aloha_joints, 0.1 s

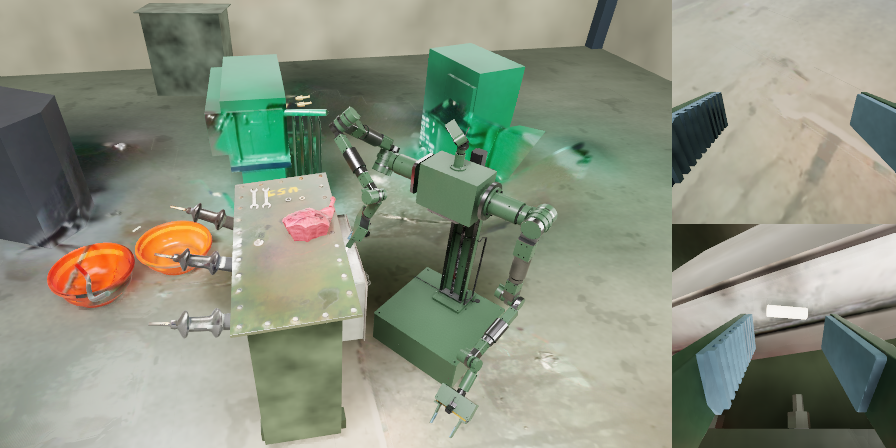R joints 35 88 -34 -100 108 77 -40, 479 -240 -49, 21 -37 -91, 84 55 -2, 45. L joints -87 -91 96 -71 19 19 -18, 641 407 -550, 75 1 -66, -2 -100 -4, 86. Torso joints 565. Base. Head -43 36. Camera 1686 805 1218, -59 -55 -59, -68 73 0
[-1.513, -1.595, 1.675, -1.232, 0.330, 0.340, -0.318, 1.00, 0.616, 1.534, -0.587, -1.742, 1.887, 1.352, -0.706, 0.52, 0.565, 0.000, 0.000, 0.000, -0.752, 0.621]

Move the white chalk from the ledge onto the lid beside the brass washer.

[-1.513, -1.595, 1.675, -1.232, 0.330, 0.340, -0.318, 1.00, 0.606, 1.534, -0.596, -1.744, 1.871, 1.339, -0.700, 0.61, 0.565, 0.000, 0.000, 0.000, -0.750, 0.619]
